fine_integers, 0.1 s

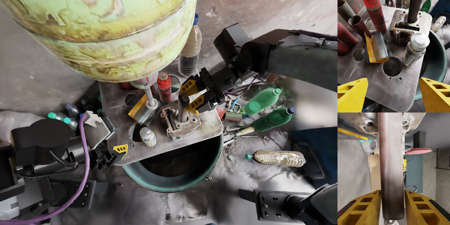R 254 -28 179, -42 84 -34, -90 -43 3, 31. L 167 165 128, 50 -52 -69, -76 -65 -6, 76. Camera 71 -5 542, 38 5 -92, 5 -100 -4
25370,-2824,17909,-18335,11801,13082,3112,16680,16516,12791,23970,-11464,10687,7591

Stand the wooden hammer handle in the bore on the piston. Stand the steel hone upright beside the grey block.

25370,-2824,17909,-18335,11801,13082,0,16240,16729,16226,21517,-13591,9606,7624
